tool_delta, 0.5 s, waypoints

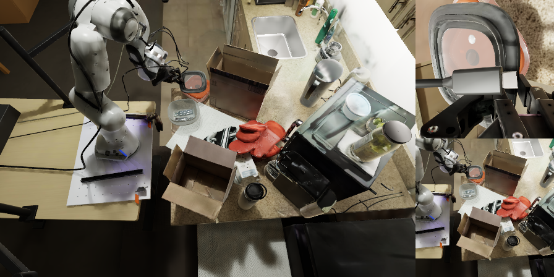R -169 1031 919, 61 79 6, -79 61 -5, 22. Camera 1128, 0 89 45, 100 0 0

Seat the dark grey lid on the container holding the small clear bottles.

R526493454509529531478
